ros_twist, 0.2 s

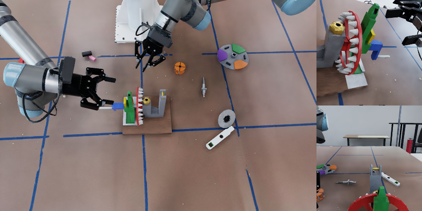R 504 -105 179, 6 95 -32, 100 -6 0, 87. L 367 -10 127, 48 -52 -71, -35 -85 39, 27. Camera 863 -5 804, -43 7 -90, 7 100 4

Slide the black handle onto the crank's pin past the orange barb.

right_twist: {linear: {x: -0.148, y: -0.042, z: -0.127}, angular: {x: -0.48, y: -0.01, z: -0.06}}
right_gripper: {position: 0.087}
left_twist: {linear: {x: 0.000, y: 0.000, z: 0.000}, angular: {x: 0.00, y: 0.00, z: 0.00}}
left_gripper: {position: 0.027}
